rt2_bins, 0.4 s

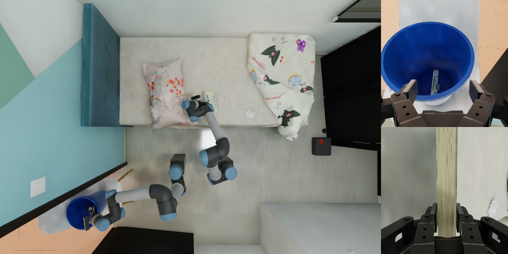R 630 -41 114, 11 -70 -71, 11 -70 71, 21. L -268 886 427, -9 70 -71, 99 13 0, 68. Camera 404 107 1774, 0 0 -100, 1 -100 0

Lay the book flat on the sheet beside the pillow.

0 128 128 128 128 128 128 254 128 128 128 128 128 128 52
